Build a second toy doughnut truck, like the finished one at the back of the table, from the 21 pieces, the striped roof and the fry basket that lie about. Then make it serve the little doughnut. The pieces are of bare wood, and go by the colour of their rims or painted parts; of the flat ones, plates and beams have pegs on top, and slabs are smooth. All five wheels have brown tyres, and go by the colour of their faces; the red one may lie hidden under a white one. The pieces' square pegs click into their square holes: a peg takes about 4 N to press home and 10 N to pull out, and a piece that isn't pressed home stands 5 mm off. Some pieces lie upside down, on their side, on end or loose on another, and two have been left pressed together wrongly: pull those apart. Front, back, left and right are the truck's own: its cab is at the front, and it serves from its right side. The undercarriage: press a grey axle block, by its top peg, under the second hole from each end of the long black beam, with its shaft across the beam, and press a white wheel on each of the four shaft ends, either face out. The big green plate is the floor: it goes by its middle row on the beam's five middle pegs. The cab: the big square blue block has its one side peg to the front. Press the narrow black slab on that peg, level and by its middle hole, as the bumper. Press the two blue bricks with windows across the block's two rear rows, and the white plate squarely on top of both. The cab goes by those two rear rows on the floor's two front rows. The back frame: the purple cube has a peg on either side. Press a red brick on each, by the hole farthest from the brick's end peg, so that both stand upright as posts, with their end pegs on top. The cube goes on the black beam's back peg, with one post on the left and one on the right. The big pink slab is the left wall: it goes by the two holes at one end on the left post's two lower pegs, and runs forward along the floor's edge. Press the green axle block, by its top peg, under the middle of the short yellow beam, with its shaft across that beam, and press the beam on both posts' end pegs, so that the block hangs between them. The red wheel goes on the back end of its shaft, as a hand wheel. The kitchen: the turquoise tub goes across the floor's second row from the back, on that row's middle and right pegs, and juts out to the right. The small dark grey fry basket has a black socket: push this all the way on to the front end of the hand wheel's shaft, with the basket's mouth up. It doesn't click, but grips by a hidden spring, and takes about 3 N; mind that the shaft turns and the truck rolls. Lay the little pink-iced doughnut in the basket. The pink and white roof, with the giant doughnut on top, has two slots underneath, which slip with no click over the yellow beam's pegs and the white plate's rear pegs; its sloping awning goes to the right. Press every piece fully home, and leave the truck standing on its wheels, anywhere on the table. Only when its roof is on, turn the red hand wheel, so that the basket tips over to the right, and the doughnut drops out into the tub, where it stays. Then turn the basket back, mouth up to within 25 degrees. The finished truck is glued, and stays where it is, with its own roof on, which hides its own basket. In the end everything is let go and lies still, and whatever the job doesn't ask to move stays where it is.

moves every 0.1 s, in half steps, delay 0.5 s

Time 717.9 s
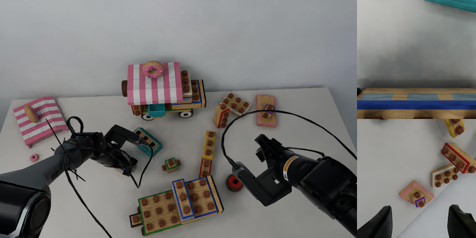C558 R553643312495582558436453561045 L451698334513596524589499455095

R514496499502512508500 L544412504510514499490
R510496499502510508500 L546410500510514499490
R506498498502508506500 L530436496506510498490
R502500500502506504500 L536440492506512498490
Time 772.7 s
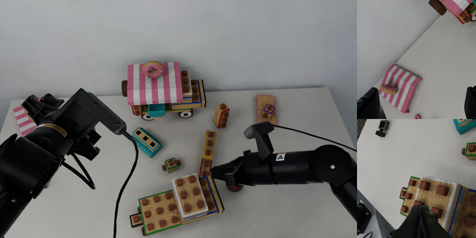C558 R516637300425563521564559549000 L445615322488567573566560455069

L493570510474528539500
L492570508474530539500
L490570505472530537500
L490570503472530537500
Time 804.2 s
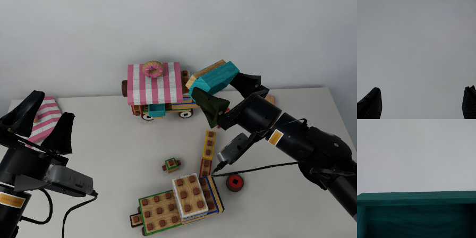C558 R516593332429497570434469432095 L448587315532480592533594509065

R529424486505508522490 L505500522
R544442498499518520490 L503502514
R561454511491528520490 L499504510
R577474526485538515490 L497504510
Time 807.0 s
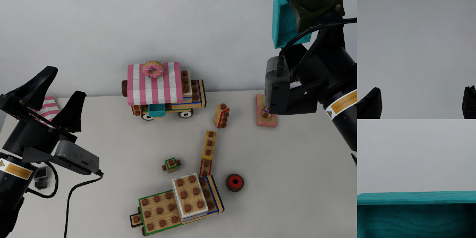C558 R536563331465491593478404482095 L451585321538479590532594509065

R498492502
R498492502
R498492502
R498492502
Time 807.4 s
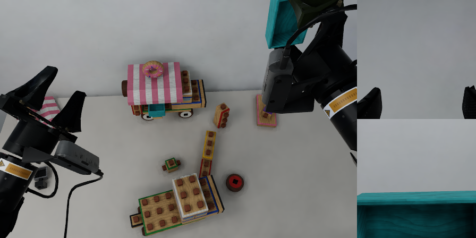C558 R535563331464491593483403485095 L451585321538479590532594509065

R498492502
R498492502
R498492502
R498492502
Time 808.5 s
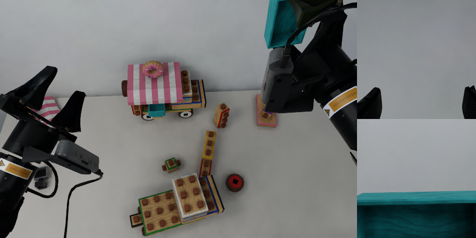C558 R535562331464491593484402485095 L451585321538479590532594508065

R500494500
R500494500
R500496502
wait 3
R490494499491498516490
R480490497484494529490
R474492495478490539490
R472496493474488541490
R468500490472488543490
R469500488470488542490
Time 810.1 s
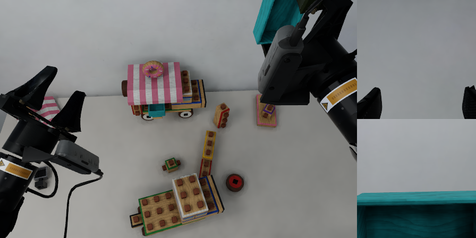C558 R530560330460494592507400497095 L451585321538479590532594508065

R440558495461488520490
R440568497461488510490
R444568497466490504490
R448572497470490498490
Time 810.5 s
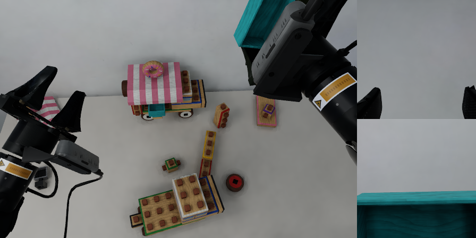C558 R524560328456500590528405513095 L451585321538479590532594508065

R450576495472490495490
R452580495472490493490
R464564496480494493490
R466568494481494489490
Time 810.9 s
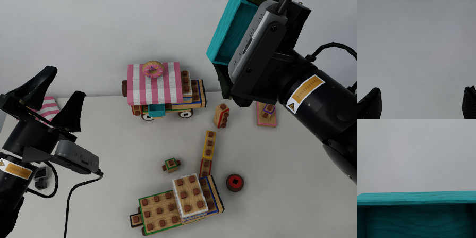C558 R514570327450514585533412534095 L451585321538479590532594508065

R464576490479492487490
R459586488477490487490
R468568490481492489490
R469570486481492487490
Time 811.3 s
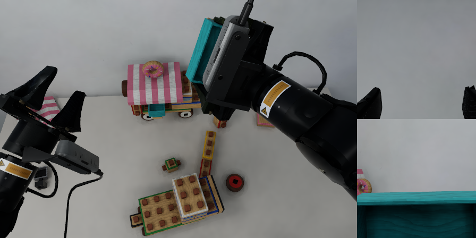C558 R506581327446528580529417548095 L451585321538479590532594508065

R469574482479492487490
R463586478477490485490
R473568483483492489490
R475572481481492487490
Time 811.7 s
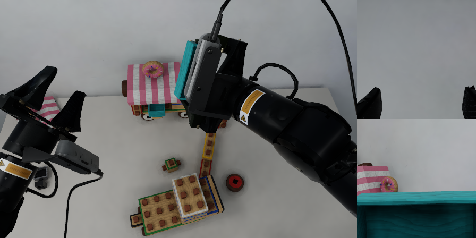C558 R501592326445539574523422558095 L451585321538479590532594508065

R473576475479492487490
R470586470475490485490
R477568475481492487490
R479570473481492487490
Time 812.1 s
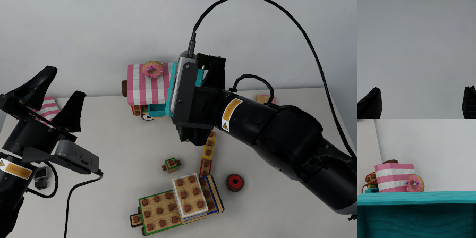C558 R496601323444548568517427566095 L451585321538479590532594508065

R480574467479490485490
R476584463477490483490
R484568469481492487490
R486568465481492485490
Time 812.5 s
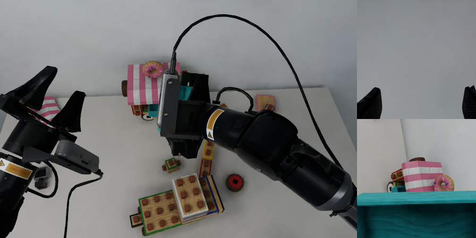C558 R492612320445559559510434574095 L451585321538479590532594508065

R486572461479490485490
R482582453475488483490
R488566461481492487490
R490566457479492485490
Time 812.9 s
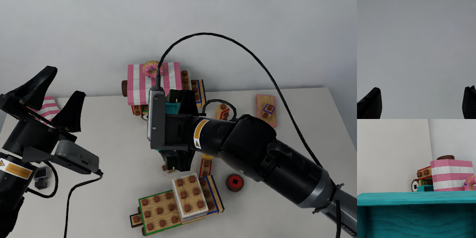C558 R489622316447568550503442581095 L451585321538479590532594508065

R492570454477490485490
R493580448475490483490
R494564456481492485490
R497564452479492485490
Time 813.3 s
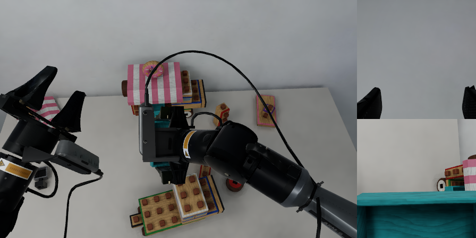C558 R486633310450577539495452587095 L451585321538479590532594508065

R499566448477490485490
R499576440473488483490
R502580432471488480490
R506580428471488478490
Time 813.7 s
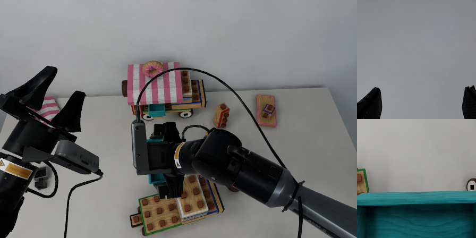C558 R485641305453583530489461592095 L451585321538479590532594508065

R508576428471488478490
R509552448479492485490
R511544452481492487490
R510540454483492487490
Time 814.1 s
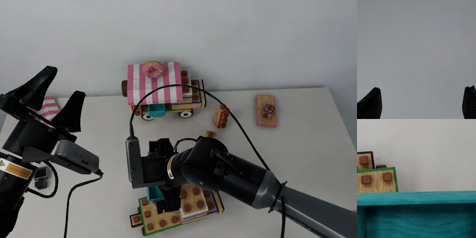C558 R484651297458589517483474595095 L451585321538479590532594508065

R512540455483492487490
R512540457485492487490
R512530465489494489490
R511528473492496492490
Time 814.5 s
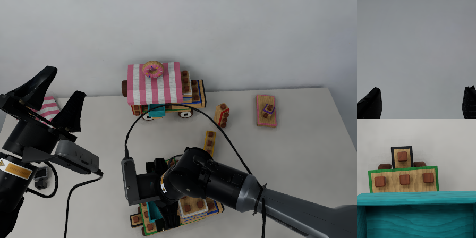C558 R484660289465594504478488597095 L451585321538479590532594508065

R511526479494496494490
R511526483494496494490
R507526484494496496490
R503520488
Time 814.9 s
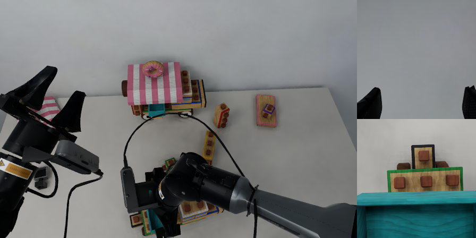C558 R484664285469595497475495597095 L451585321538479590532594508065

R503520490
R502520492
R502516492
R502512494
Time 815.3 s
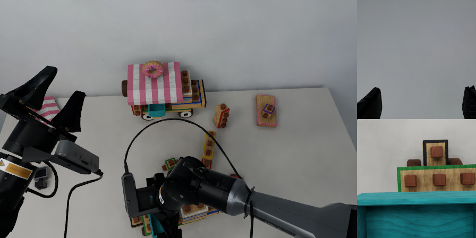C558 R485667283472596494474498597095 L451585321538479590532594508065

R504508494
R504506492
R504506492
R504506492
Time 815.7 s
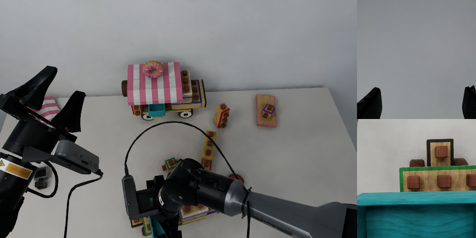C558 R485669283472596494474499596095 L451585321538479590532594508065

R504506494
R504506494
R504506494
R504506494
R504506492
R502504494
R500502496
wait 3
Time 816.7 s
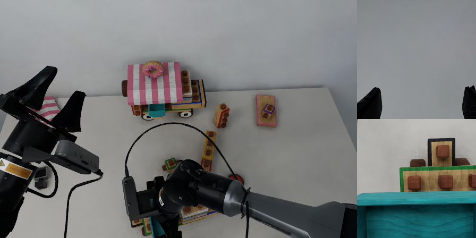C558 R486670282472596493473499596095 L451585321538479590532594508065

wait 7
R500500500500500498490
R502502500
R502504500502500496490
R502506500
R502506500
R504504502
R504502504
R504504504
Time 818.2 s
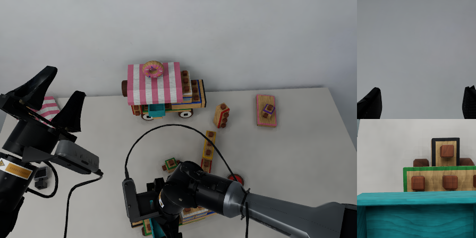C558 R485671281472596493473499596095 L451585321538479590532594508065

R504502504
R504502504
R504504504
R504502504
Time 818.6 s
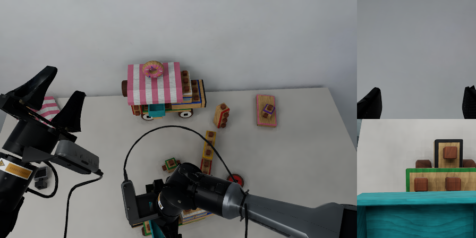C558 R485671281473596493472499596095 L451585321538479590532594508065

R504502504
R504502504
R504504504
R504502504
R502502504
R502502502
R502502502
R502502502
hold
R502502502
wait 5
R502500502500502498490
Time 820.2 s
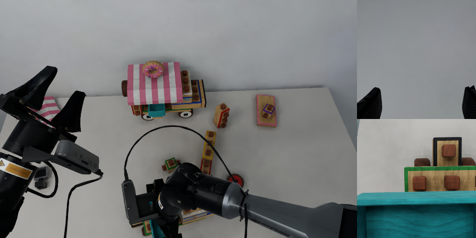C558 R486671281473596494472499596095 L451585321538479590532594508065

R502502502498502496490
hold
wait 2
R502496502
hold
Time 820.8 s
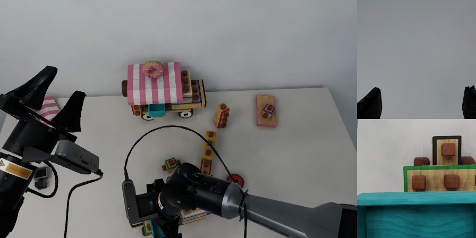C558 R486672282474596494473499596095 L451585321538479590532594508065

hold
hold
R500500500
R500502500
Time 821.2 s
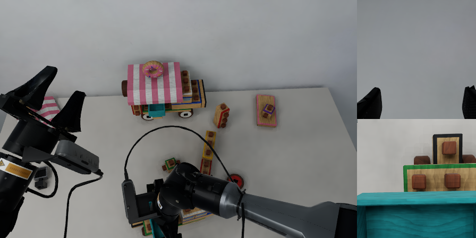C558 R486672281475597493473500596095 L451585321538479590532594508065

R500504500
R502504500
R502506500500500498490
R502508500
R502510500
R502510500
R502510500498500498490
R500510500
R500508500
R502508500
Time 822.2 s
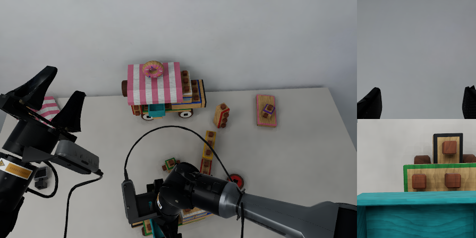C558 R486672281476597493473500596095 L451585321538479590532594508065

R500500500
hold
hold
hold
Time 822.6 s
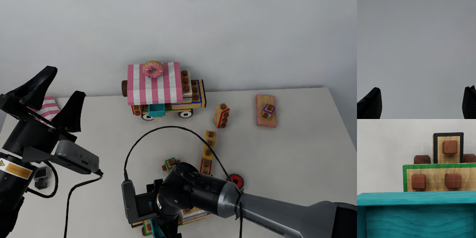C558 R486673282477597493473501596095 L451585321538479590532594508065

R500502500502500502490
R500504500504500506490
R506514496502500502490
R510520497500500498490
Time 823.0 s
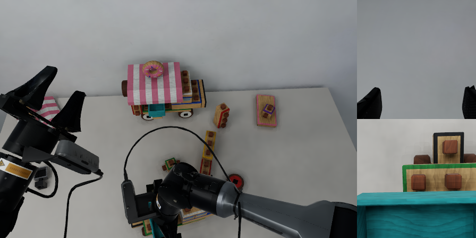C558 R486673282477597493473501596095 L451585321538479590532594508065

R521532491496500492490
R531544486493498486490
R541556480491498481490
R551566475487498475490
R558574471486498471490
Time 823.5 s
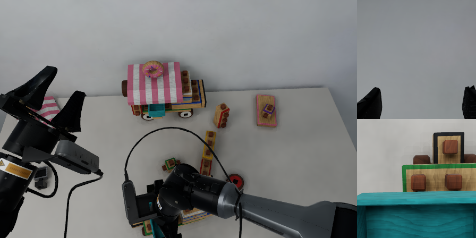C558 R486674282476597493473500596095 L451585321538479590532594508065

R564580467484498467490
R562576469486498469490
R560574469486498469490
R560574469484498469490
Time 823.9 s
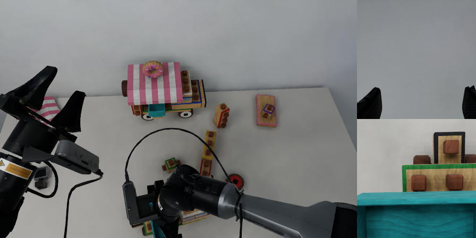C558 R486675282475597494473499596095 L451585321538479590532594508065

R560574469484500469490
R537548480489500481490
R515524491496500492490
R502510496498500498490
R494500502502500504490
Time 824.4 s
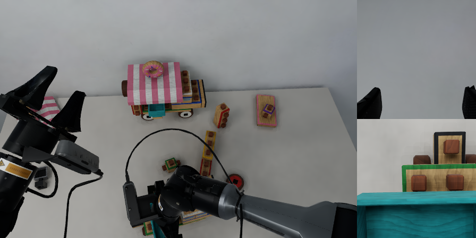C558 R486675282475597494473499596095 L451585321538479590532594508065

R496502502
R500504500
R500506498
R502510498
R502510500
R502510500
R502510498
R502510498
R502510500
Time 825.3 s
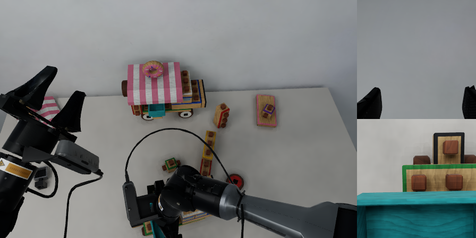C558 R486674282474597494473499596095 L451585321538479590532594508065

R502510500
R502510498
R502510498
R502510498
R502510500
R502510500
R502510500
R502510498
R502510498
R500508498
R502508498
R502508500
R502508500
R502508500
R500508498
R500508498
R506512496498502496490
R510514497496502494490
R527536487493500486490
R541554480489500477490
R541554480489500477490
R551564477487500473490
R558572471486498469490
R562574467484498467490
R564574467482498467490
R568576466482498465490
R572580464480498463490
R576584462480498461490
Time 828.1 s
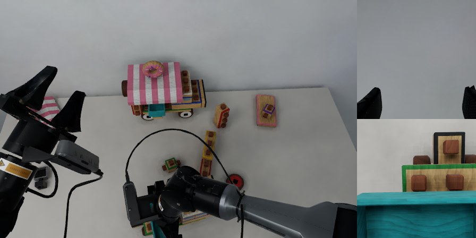C558 R486675282475597494473499596095 L451585321538479590532594508065

R580588460480498459490
R584590458478498457490
R586592457478498455490
R586588457476498457490
R584586456478498457490
R584586456478498457490
R584586456478498457490
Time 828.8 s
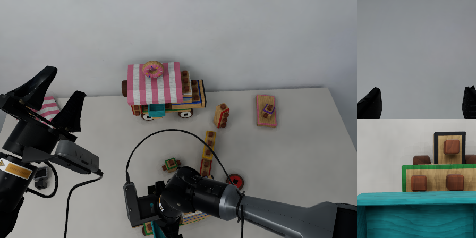C558 R486675282474597494473498596095 L451585321538479590532594508065

R584586456478498457490
R584586456478498457490
R584586456478498457490
R584586456478498457490
R584586456478498457490
R584586456478498457490
R584586456478498457490
R584586456478498457490
R584586456478498457490
R568570464482498465490
R552554471485500473490
R537540478489500479490
R523532485493500486490
R506510494496500494490
R492492502500502502490
R494494502
R496498502
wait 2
R500500500500500500514
R500500500500500500505
hold
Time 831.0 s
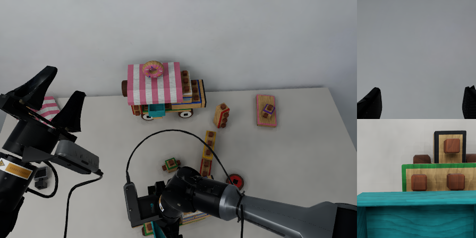C558 R486675282474597494473499596095 L451585321537479590532594508065

hold
hold
hold
R502488500
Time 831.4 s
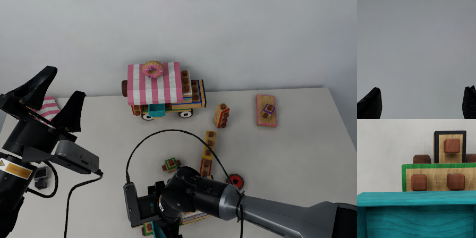C558 R486676281475597494473499596098 L451585321537479590532594508065

R506480500
R510452503
R514426505502500502500
R503392514505502510489
R491372524509504517489
R492404534507520512477
R502442538502534506482
R514480541498546500477
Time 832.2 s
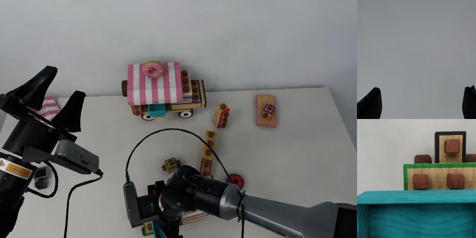C558 R487669281474596494473499596096 L451585321537479590532594508065

R518496541496550498485
R518500541496550498488
R518502543496550498494
R518504543496550500500
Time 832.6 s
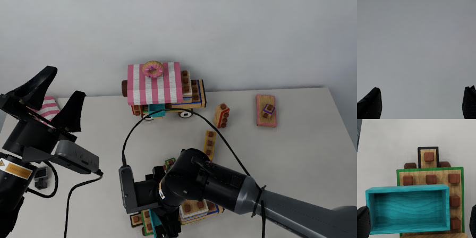C558 R485656285468595499480494598072 L451585321537479590532594508065

R518506545496550500500
R516506545498550500500
R516506545498550500500
R516504545500552502500
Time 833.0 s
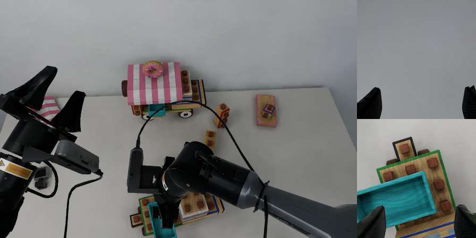C558 R487656291471595505507497600053 L451585321537479590532594508065

R516504545500552504500
R516502547502550504500
R516504547502550504500
R518504545502550504500
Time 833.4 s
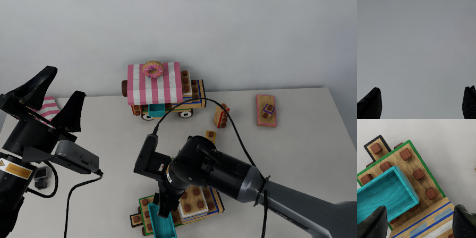C558 R490657297475596510534499594052 L451585321537479590532594508065

R518504545502550506500
R518502545502550506500
R518504545502550508500
R520504545504550508500
